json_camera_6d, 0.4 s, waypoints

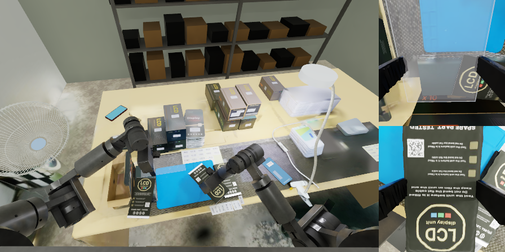R 98 269 863, -20 47 86, 76 -47 44, 84. L -175 189 867, 10 66 74, 17 73 -67, 88. Base. Camera 891, 0 -68 -74
{"right": {"position": [0.098, 0.269, 0.863], "rotation": [-0.613, -0.747, 0.259, 0.764, -0.475, 0.438], "gripper": 0.084}, "left": {"position": [-0.175, 0.189, 0.867], "rotation": [0.979, -0.198, 0.039, 0.173, 0.726, -0.666], "gripper": 0.088}, "base": [0.000, 0.000, 0.000]}

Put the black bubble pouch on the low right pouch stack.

{"right": {"position": [0.180, 0.241, 0.897], "rotation": [-0.253, -0.882, 0.397, 0.964, -0.196, 0.179], "gripper": 0.079}, "left": {"position": [-0.175, 0.189, 0.867], "rotation": [0.979, -0.198, 0.038, 0.173, 0.726, -0.666], "gripper": 0.082}, "base": [0.000, 0.000, 0.000]}
